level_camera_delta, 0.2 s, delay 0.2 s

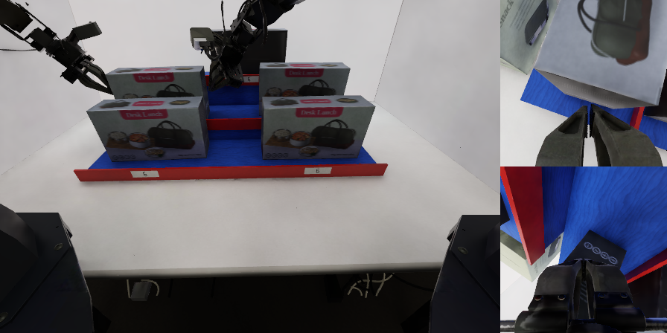R -112 180 620, -56 78 26, 27 47 -84, 0. L -389 178 592, 54 81 23, 31 6 -95, 0. Camera 317, -1 60 80, 100 1 0

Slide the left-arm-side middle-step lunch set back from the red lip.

R471527476496495503500 L531530506498504495500
